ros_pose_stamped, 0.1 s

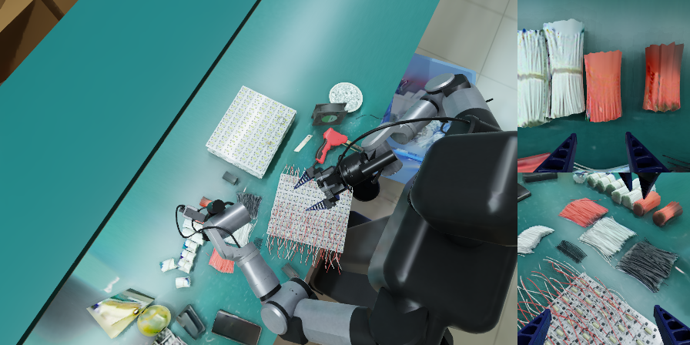R 278 -8 174, 48 72 -50, 83 -56 0, 80. L 521 206 70, 36 5 -93, 12 -99 0, 40. Camera 314 228 1143, 13 -24 -96, -87 -49 0
right_pose: {position: {x: 0.2777, y: -0.0078, z: 0.1737}, orientation: {x: -0.764, y: -0.407, z: -0.442, w: 0.234}}
right_gripper: {position: 0.0800}
left_pose: {position: {x: 0.5210, y: 0.2058, z: 0.0701}, orientation: {x: -0.981, y: -0.061, z: -0.186, w: 0.013}}
left_gripper: {position: 0.0398}

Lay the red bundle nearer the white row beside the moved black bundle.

right_pose: {position: {x: 0.2775, y: -0.0078, z: 0.1736}, orientation: {x: -0.765, y: -0.407, z: -0.441, w: 0.233}}
right_gripper: {position: 0.0799}
left_pose: {position: {x: 0.5292, y: 0.2047, z: 0.0683}, orientation: {x: -0.979, y: -0.065, z: -0.191, w: 0.011}}
left_gripper: {position: 0.0385}
